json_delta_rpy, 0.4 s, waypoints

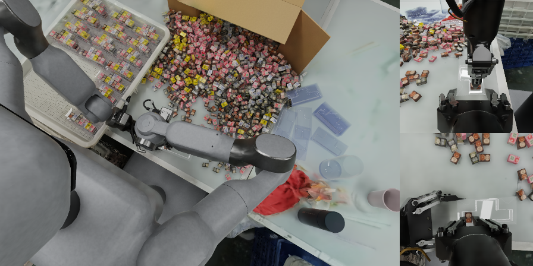R 233 19 17, 1 0 -100, 15 -99 0, 15. L 241 35 9, 12 -76 -64, -99 -15 -1, 66. Camera 142 -197 1007, 20 12 -97, 51 -86 0

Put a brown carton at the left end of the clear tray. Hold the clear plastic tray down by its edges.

{"right": {"position": {"x": -1.8, "y": -0.6, "z": 0.3}, "rotation": {"roll": -0.2, "pitch": 0.6, "yaw": 0.0}, "grip": 0.34}, "left": {"grip": 0.70}}
